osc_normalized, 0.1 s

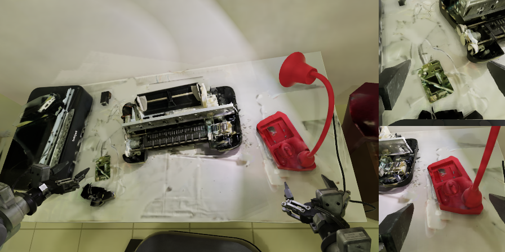R 298 -336 176, 79 21 -58, 27 -96 1, 88. L 304 338 163, 74 -17 -65, -20 -98 3, 88. Camera 146 -221 857, 39 26 -89, 11 -97 -23

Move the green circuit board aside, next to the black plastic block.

[0.000, 0.000, 0.000, 0.000, 0.000, 0.000, -1.00, 0.008, 0.007, -0.056, -0.005, 0.091, 0.048, -1.00]
